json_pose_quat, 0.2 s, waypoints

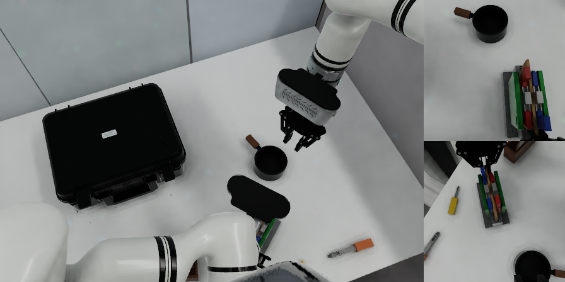R 374 -267 183, -11 15 -98, 88 47 -3, 21. L 224 -112 93, 17 -21 -96, -78 -62 0, 6. Camera 90 12 841, 45 -17 -88, -35 -94 0
{"right": {"position": [0.374, -0.267, 0.183], "rotation": [0.087, -0.515, -0.852, -0.035], "gripper": 0.021}, "left": {"position": [0.224, -0.112, 0.093], "rotation": [0.059, 0.893, -0.429, 0.121], "gripper": 0.006}}

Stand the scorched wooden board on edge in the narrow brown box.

{"right": {"gripper": 0.022}, "left": {"position": [0.224, -0.112, 0.092], "rotation": [0.059, 0.893, -0.430, 0.121], "gripper": 0.020}}
